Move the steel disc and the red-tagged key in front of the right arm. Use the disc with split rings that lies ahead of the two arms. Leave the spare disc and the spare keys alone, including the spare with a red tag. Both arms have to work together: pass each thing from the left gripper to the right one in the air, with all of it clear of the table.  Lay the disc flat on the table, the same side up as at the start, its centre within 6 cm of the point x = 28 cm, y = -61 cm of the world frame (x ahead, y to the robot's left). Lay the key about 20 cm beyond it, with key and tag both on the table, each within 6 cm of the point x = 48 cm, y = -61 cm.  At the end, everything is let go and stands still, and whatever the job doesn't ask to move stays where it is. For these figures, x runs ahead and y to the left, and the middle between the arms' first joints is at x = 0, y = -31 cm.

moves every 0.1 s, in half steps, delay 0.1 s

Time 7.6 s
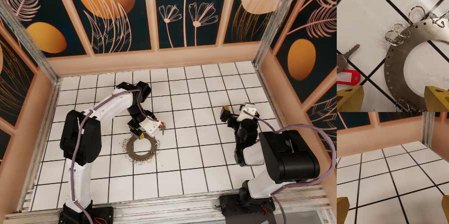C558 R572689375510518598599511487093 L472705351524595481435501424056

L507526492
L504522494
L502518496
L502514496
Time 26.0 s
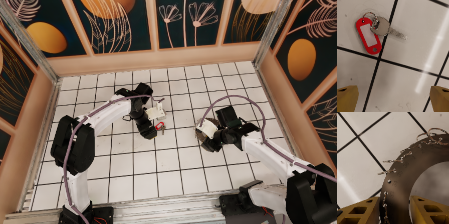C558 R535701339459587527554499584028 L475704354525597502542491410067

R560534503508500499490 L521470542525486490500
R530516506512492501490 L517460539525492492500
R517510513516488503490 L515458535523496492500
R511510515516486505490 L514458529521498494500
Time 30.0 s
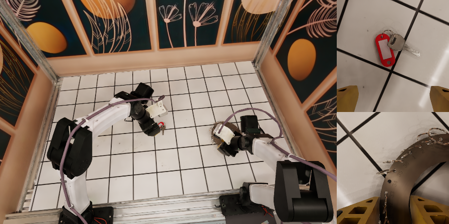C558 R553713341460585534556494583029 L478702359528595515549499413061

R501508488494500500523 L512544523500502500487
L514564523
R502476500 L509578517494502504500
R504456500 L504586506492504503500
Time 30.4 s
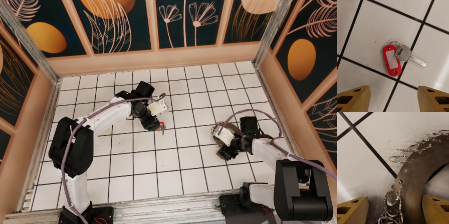C558 R553715339460587530556497583053 L480703363530593518549501413043

R506428502 L500582500492502503500
R509408513508500501500 L498578496492504503500
R507420515510500501500 L495578488490504505500
R504432504 L491574481487502507500
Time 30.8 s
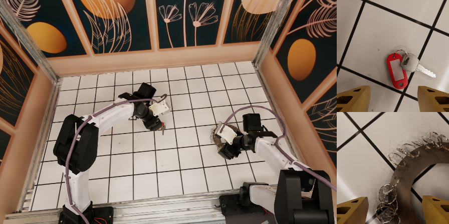C558 R554709338461587529556497583053 L481706366531593520549503413043

R502442498 L490566479487502507500
R502436504 L489562481487502507500
R501436510508500503500 L489560481487502507500
R499448508508500503500 L490560479485502507500
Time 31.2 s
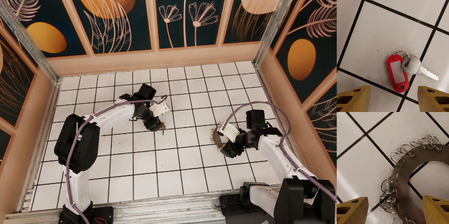C558 R555702337461588528556498583053 L482708366532593521549503413043

R499452508508500503500 L490560479485502507500
R499454510508500503500 L490560479485502507500
R501450514510500503500 L488560479485502507500
R501448516512500503500 L490560479485502507500
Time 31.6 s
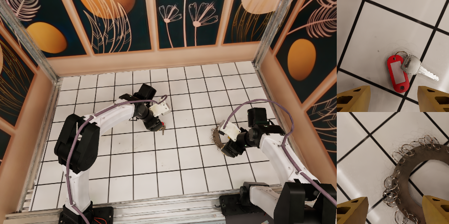C558 R555699336461588527556499583053 L482708366532592521549503413043

R501450514512500503500 L490560479485502507500
R499454514512498503500 L490560479485502507500
R497460514512498503500 L490560479485502507500
R497464514512500503500 L490560479485502507500
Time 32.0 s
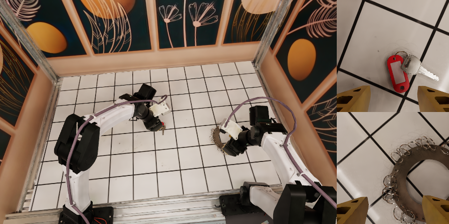C558 R556697336462588527556499583053 L482708366532593521549503413043

R497466514512500505500 L490554479487502507500
R497466516514500505500 L491534485492502505500
R497466516514500503500 L496512494
R495466518514500503500
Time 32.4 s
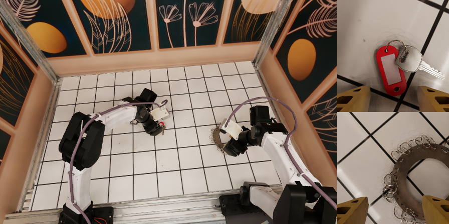C558 R556697336462588527556499583053 L480715363529595515548499413043

R495466516512498505500
R495468516512500505500
R493468515512498505500
R495466518512500505500
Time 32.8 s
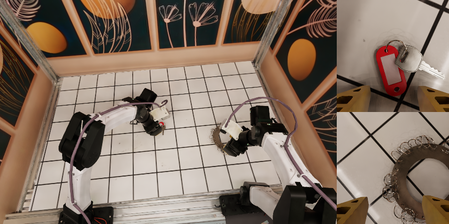C558 R556696336462588527556499583053 L480715363529595515548499412043

R495468518512500505500
R495468518512500505500
R495468518512500505500
R495466518512500505500
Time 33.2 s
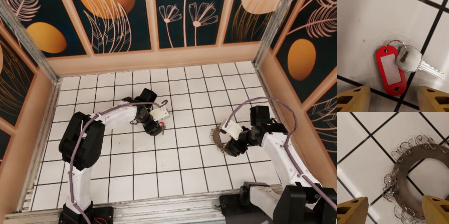C558 R556696336462588527556499583053 L480715363529595515548499412043

R495468518512500505500
R493470515512500505500
R493474512510500505500
R493476512510500505500
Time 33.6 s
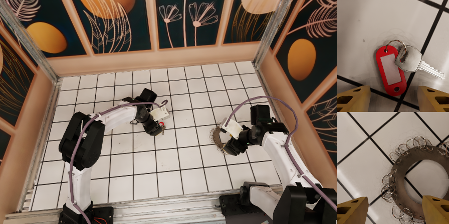C558 R556695336462588528556498583053 L480715363529595515548500412043

R493476512510500505500
R493476512510500505500
R493476512510500505500
R493478512508500505500
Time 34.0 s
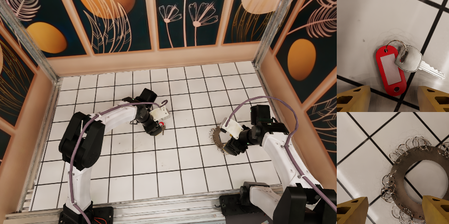C558 R556695336462588528556498583053 L480715363529595515548499412043

R493478512508500505500
R495480512508500505500
R495482510508500505500
R495482510508500503500
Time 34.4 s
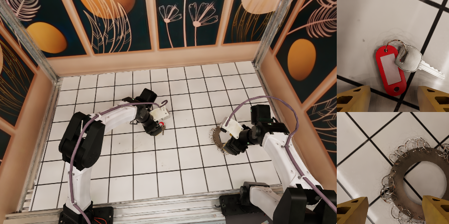C558 R556695337461588529556497583053 L480715363529595515548499412043

R495482510506500502500
R495484510506500502500
R495484508506500502500
R495486508506500502500
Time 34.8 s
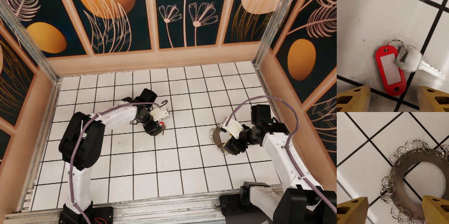C558 R556694337461587529556497583053 L480715363529595515548499412043

R497486508506500502500
R485482513508500507500 L506504504
R475480516509500511500 L509508509
R458476523515500517500 L509516509
R444472530516500523500 L509522511
R433470537522502528500 L507520511500500498460
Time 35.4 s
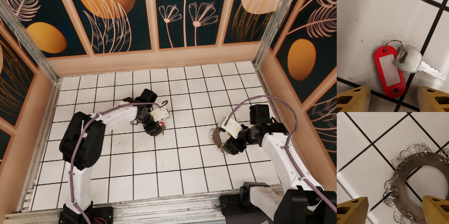C558 R553693337458586530555498583053 L480716363529595515548499412043

R427472538522504532500 L505518508500500500460
R423474538521504534500 L504516500496500500479
R420470544523504534500 L502516498496500500479
R420466546523506536500 L502510498496500500479
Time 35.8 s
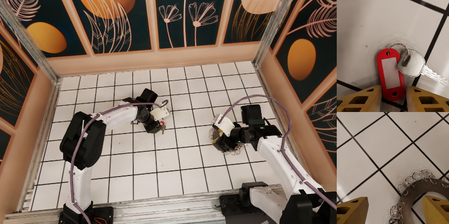C558 R543691340449578535555498584053 L481716365529594517548501412021

R420462548525506536500 L502506498
R420460548525506538500 L504494498
R420458550527506538500 L504484498
R420460550525504538500 L502462496
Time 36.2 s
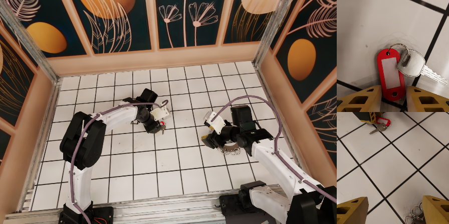C558 R532689344439568541555499583053 L481716365529594517548501412021

R420460550525504538500 L500440496
R420460550525504538500 L500412496
R420456550527506538500 L498390494
R444460544524508530500 L498402494
